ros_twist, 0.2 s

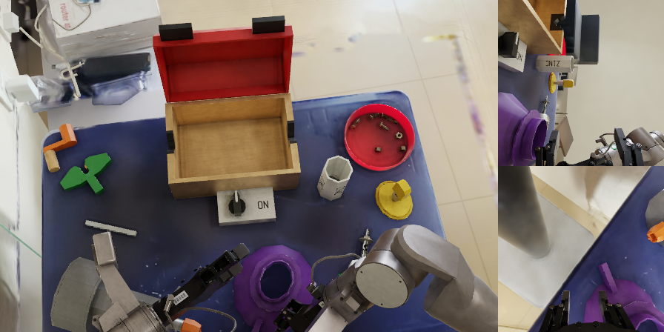R 210 -59 67, -23 47 -85, 80 59 11, 37. L 324 7 165, 50 -85 -17, 9 -14 99, 69. Camera 153 12 988, 36 -5 -93, -14 -99 0

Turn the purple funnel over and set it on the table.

right_twist: {linear: {x: 0.006, y: 0.062, z: -0.004}, angular: {x: -0.47, y: -0.29, z: 0.38}}
right_gripper: {position: 0.038}
left_twist: {linear: {x: 0.000, y: 0.000, z: 0.000}, angular: {x: 0.00, y: 0.00, z: 0.00}}
left_gripper: {position: 0.070}
